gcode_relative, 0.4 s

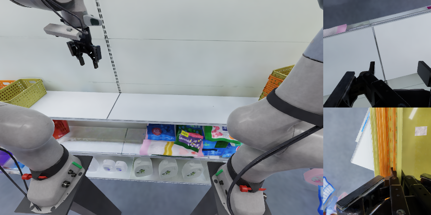R 371 -813 274, 12 11 -99, 87 46 15, 6. L 360 300 339, -1 9 -100, 21 97 9, 70. Camera -227 -74 622, 74 4 -68, 5 -100 0

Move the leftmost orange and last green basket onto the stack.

T1 G91 G1 X0.3 Y0.2 Z0.2 A0.0 B-0.2 C0.1 S34.0
T2 G91 G1 X0.0 Y0.0 Z0.0 A0.0 B0.0 C0.0 S70.2
